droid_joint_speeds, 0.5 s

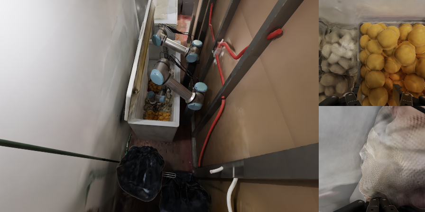R joints 72 -13 115 -159 -132 44, 277 -433 288, -59 -52 -62, 47 41 -78, 1. L joints 73 -33 124 -169 -86 -17, 420 325 353, -17 13 -98, 1 99 13, 59. Camera 330 1027 1851, 3 -45 -89, -100 -7 0

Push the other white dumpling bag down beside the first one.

[0.01, 0.00, 0.00, 0.01, 0.01, 0.01, 1.00, 0.00, 0.00, 0.00, 0.00, 0.00, 0.00, 0.33]
